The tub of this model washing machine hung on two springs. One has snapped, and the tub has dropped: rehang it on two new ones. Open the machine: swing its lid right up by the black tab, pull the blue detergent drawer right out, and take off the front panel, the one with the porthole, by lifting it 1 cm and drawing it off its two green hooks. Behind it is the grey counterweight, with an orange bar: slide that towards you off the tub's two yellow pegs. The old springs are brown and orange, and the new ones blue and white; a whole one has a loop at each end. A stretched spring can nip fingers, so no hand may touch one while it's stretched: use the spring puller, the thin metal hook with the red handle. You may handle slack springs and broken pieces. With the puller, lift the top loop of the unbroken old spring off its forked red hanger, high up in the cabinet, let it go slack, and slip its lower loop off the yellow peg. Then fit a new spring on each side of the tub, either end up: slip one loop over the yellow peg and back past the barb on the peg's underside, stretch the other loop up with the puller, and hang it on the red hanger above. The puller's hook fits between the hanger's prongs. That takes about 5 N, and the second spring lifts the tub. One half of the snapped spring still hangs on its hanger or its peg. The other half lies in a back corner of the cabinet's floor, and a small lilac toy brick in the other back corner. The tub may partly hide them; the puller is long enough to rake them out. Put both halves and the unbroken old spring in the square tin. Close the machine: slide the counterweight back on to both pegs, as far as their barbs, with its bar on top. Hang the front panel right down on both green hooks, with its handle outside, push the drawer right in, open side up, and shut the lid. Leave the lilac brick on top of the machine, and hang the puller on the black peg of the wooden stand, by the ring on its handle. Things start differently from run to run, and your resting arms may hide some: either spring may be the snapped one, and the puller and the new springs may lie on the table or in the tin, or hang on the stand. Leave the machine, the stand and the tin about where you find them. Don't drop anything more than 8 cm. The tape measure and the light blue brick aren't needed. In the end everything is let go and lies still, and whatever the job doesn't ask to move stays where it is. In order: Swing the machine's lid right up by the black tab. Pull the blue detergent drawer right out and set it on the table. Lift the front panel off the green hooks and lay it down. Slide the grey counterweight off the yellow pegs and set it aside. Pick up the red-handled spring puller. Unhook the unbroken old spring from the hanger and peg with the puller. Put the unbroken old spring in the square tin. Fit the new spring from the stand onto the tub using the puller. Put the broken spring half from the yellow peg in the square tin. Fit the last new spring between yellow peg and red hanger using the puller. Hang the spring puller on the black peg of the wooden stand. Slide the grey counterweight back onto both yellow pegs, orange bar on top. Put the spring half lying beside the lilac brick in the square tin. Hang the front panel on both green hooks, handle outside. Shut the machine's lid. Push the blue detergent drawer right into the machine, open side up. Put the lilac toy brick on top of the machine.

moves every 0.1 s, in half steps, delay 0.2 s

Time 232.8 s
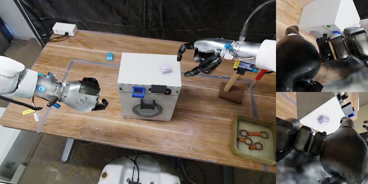C557 R540627353434574488522504403054e619619251 L461646337510577564599498487056e370609265

R550536394495498497505e482562402
R550528396498498502505
R545520419
R536514438
R520506469
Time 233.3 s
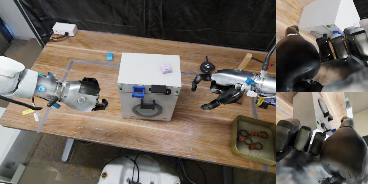C557 R552635328436575484526501403057e618625227 L461646337510577564599498487056e370609265

R509502491
hold
hold
hold
hold
